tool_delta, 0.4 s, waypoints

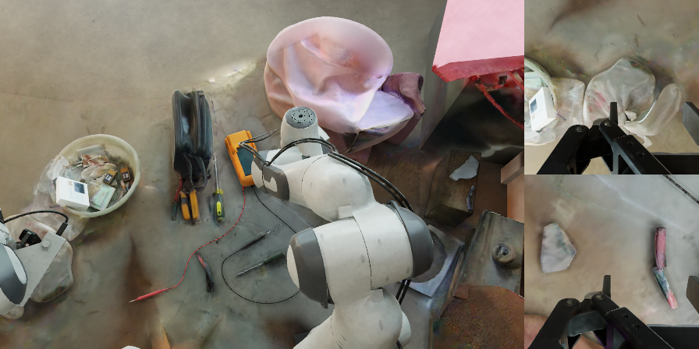R 92 1226 519, 2 100 -2, -99 2 13, 71. L -504 973 199, -9 99 4, -42 0 -91, 63. Camera 1315, 0 92 40, 100 0 0

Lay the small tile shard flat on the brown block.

R522399505499484533501 L500500500500500500499
